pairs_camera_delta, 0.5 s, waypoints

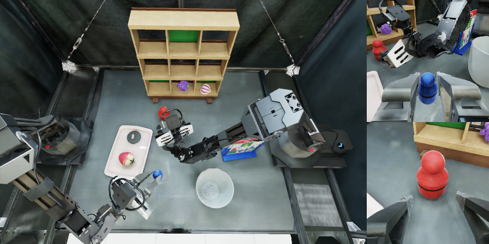R -69 -3 777, -38 -58 72, 91 -37 18, 60. L -93 177 595, 65 -52 56, 74 61 -29, 21. Camera 723, 2 -46 -89

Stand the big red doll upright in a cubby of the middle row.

R: position x=-15 y=-24 z=+17 rotation rx=-0.3 ry=-0.5 rz=+1.0 grip=+1 | L: position x=+0 y=+0 z=+0 rotation rx=+0.0 ry=+0.0 rz=-0.1 grip=-21
